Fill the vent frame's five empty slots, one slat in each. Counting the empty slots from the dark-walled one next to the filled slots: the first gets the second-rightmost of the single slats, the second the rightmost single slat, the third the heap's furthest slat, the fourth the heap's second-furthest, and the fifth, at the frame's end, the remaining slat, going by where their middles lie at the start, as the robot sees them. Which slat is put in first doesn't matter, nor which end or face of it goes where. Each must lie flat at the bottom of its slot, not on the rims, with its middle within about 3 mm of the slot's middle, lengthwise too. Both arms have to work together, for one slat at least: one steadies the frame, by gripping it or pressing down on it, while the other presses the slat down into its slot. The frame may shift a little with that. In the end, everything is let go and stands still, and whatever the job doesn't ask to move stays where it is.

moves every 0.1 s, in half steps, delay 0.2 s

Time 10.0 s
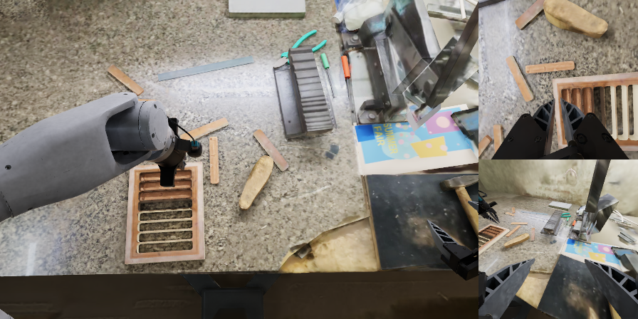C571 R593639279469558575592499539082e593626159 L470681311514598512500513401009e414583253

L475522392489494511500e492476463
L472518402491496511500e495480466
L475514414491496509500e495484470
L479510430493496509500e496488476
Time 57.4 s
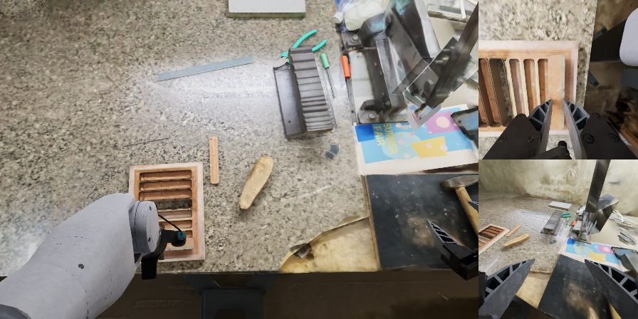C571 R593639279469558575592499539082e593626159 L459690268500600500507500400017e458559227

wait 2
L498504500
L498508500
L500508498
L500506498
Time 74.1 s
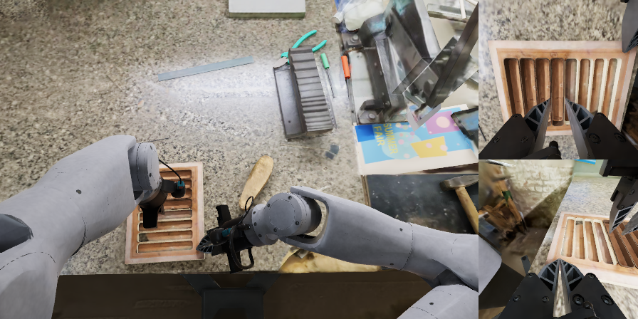C571 R480691266423561482476499597000e602643253 L457691291500600500507500400017e451565244

R502504500
R502504500
R502504500
R502504500 L500502500
R502504500 L500506500
R502504500 L500510500
R502504500 L500510500
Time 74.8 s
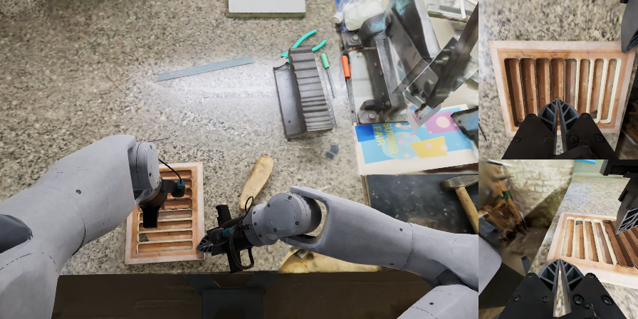C571 R480691266423561482476499597000e602643253 L457691292500600500507500400000e451565244

R502504500 L500508500
R502504500 L500508500
R502504500 L500506500
R502504500 L500506500
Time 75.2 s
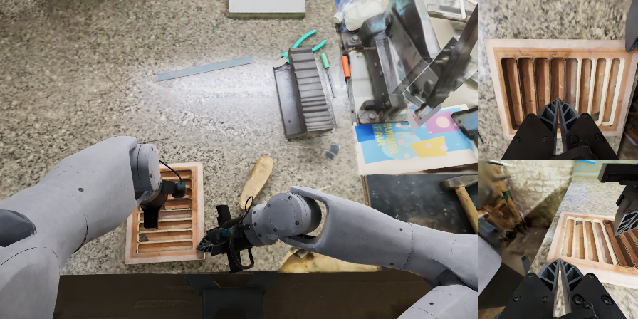C571 R480691266423561482476499597000e602643253 L457693292500600500507500400000e451566245

R502504500 L500506500
R502504500 L500508500
R502504500 L500508500
R502504500 L500508500
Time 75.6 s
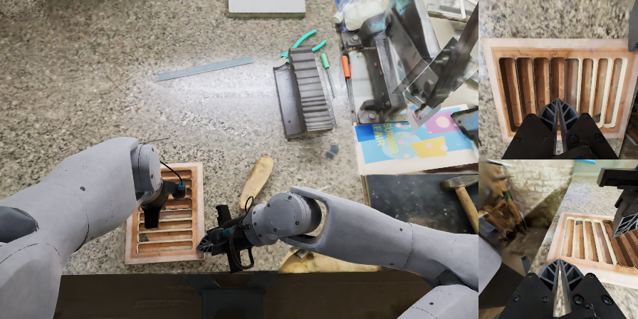C571 R480691266423561482476499597000e602643253 L457693292500600500507500400000e451566246

R502504500 L500508500
R502504500 L500508500
R502504500 L500508500
R502504500 L500506500
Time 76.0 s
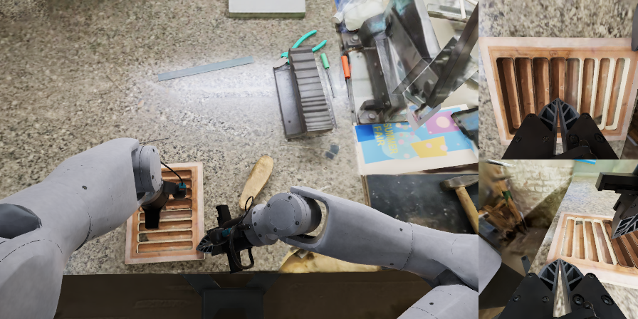C571 R480691266423561482476499597000e602642253 L457694292500600500507500400000e451566246

R502504500 L500506500
R502504500 L500506500
R502504500 L500506500
R502504500 L500506500
R502504500 L500506500
R502504500 L500506500
R502504500 L500506500
R502504500 L500506500
R502504500 L500506500
R502492500 L500492500
R502480500 L500476500
R504464500 L494452501502500500540
R506454499 L490438505502502500540
R514450499502500500540 L483432508502500500529
R522448496502500500540 L477430510502500500510
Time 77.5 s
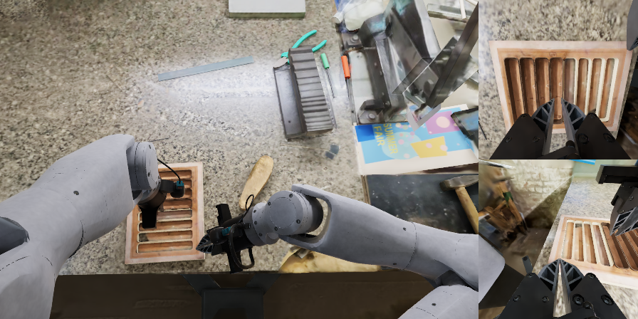C571 R480686266423561481477501597000e603641252 L456687291500600499507499400030e450564241

R516466498502500500529 L485458508
R506486501502500500510 L495486507
R502496500
hold
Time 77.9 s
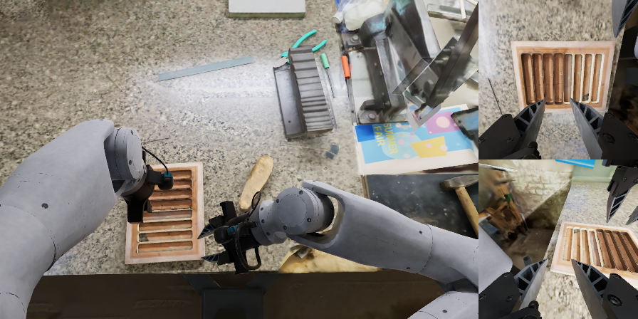C571 R483680266423562482477500597039e605638250 L453678292500600500507500400040e449561235

hold
hold
hold
hold
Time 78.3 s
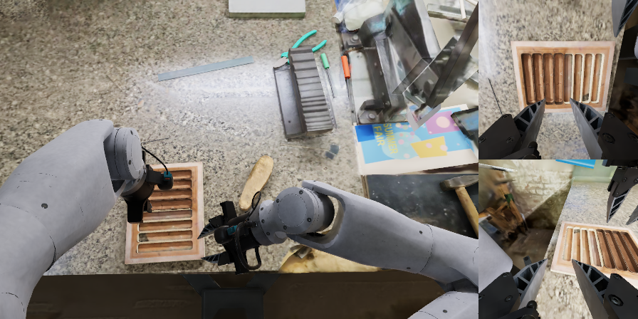C571 R483680266423562482477500597039e605638250 L453678292500600500507500400040e449561235

hold
hold
hold
hold
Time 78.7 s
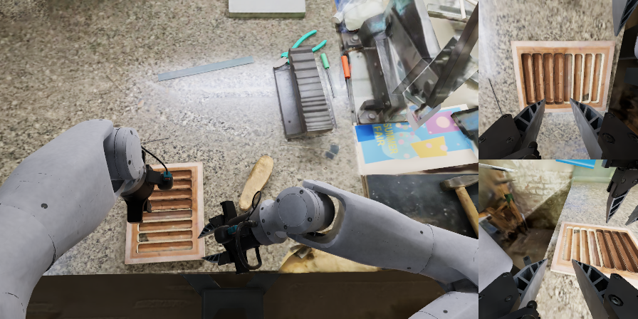C571 R483679266423562482477500597039e605638250 L453678292500600500507500400040e449561235

hold
hold
hold
hold
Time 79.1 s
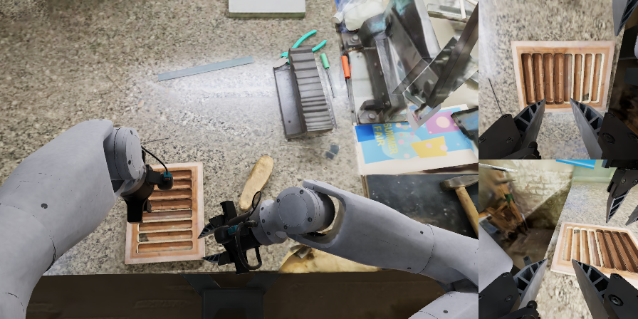C571 R483679266423562482476500597039e605638250 L453678292500600500507500400040e449561235

done
